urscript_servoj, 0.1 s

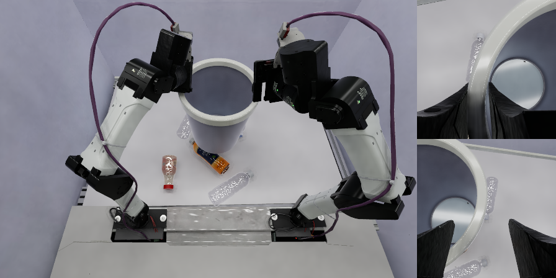R joints 44 85 123 -68 30 17, 292 -121 438, 88 17 -44, 19 -98 0, 68. L joints -35 97 124 -65 -20 -15, 364 117 376, 80 -14 -59, -17 -98 -1, 20. Camera -113 42 851, 49 0 -87, -1 -100 0
servoj([0.7761, 1.4757, 2.1496, -1.1852, 0.5195, 0.2916]) # right
rq_move(54) # right
servoj([-0.6111, 1.6964, 2.1565, -1.1394, -0.3465, -0.2559]) # left
rq_move(196) # left

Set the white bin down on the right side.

servoj([0.6997, 1.5478, 2.1431, -1.1648, 0.4351, 0.2797]) # right
rq_move(56) # right
servoj([-0.6122, 1.6942, 2.1609, -1.1466, -0.3431, -0.2590]) # left
rq_move(255) # left
